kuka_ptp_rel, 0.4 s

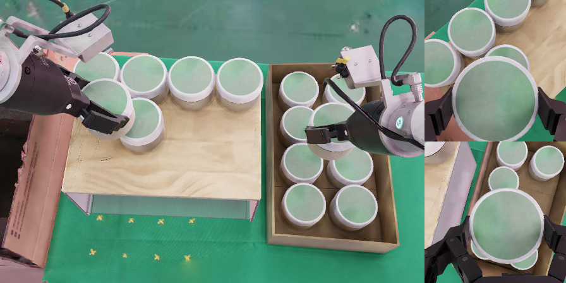R joints 116 -58 -82 79 -103 -78 120, 570 -167 258, 41 12 -90, 28 -96 0, 84. L joints -125 56 84 -50 80 81 -63, 567 208 318, 31 -29 -91, -68 -74 0, 84. Camera 235 28 969, 39 1 -92, 4 -100 0

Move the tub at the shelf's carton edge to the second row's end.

R: GRIP(69.8)
L: PTP_REL {A1 1.33, A2 -1.32, A3 -0.39, A4 9.02, A5 -0.48, A6 0.68, A7 9.74}
L: GRIP(70.1)
